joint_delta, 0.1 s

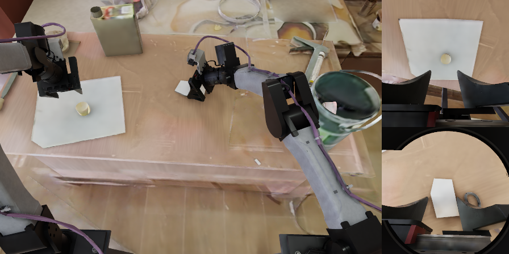R joints 22 172 135 -6 -41 -30, 565 17 21, 26 81 -52, 94 -33 -3, 83. L joints 13 122 80 -19 0 0, 454 418 131, 47 11 -88, 24 -97 0, 72. Camera -28 3 759, 49 2 -87, 2 -100 -1

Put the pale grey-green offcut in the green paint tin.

R502527523508507498499 L500500500500500500501
